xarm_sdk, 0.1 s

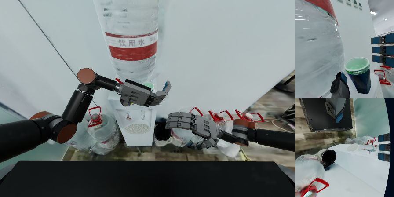R 369 -219 689, 10 34 -93, -75 -59 -30, 139, tips -102 -34 150, -161 -197 129, -134 -218 126, -104 -235 124. L 557 6 923, 97 -24 -1, -24 -95 18, 111, tips -104 45 145, -138 176 141, -108 192 140, -76 202 138. Base. Head 0 48. Camera 129 -1 1292, 67 0 -74, 0 -100 0
right.set_servo_cartesian([368.5, -218.8, 688.5, -162.4, 11.4, -48.0])
right.set_gripper_position(834)
right.move_thumb(-102.3, -33.7, 149.5)
right.move_index(-161.3, -197.2, 129.4)
right.move_middle(-133.8, -217.6, 125.7)
right.move_ring(-103.8, -234.6, 124.0)
left.set_servo_cartesian([557.0, 5.7, 922.6, 93.7, -79.4, 72.4])
left.set_gripper_position(648)
left.move_thumb(-104.3, 44.8, 144.8)
left.move_index(-138.1, 176.2, 140.7)
left.move_middle(-108.5, 191.6, 139.9)
left.move_ring(-76.2, 201.9, 138.5)
base.move(0.0, 0.0, 0.0)
head.move(0.0, 47.9)

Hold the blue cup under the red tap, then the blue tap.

right.set_servo_cartesian([368.6, -219.0, 688.5, -162.4, 11.4, -48.0])
right.set_gripper_position(839)
right.move_index(-161.3, -197.3, 129.4)
right.move_middle(-134.0, -218.0, 125.5)
right.move_ring(-103.8, -234.7, 124.0)
left.set_gripper_position(647)
left.move_thumb(-104.0, 44.9, 144.8)
left.move_index(-137.5, 175.3, 140.9)
left.move_ring(-75.7, 201.0, 138.6)
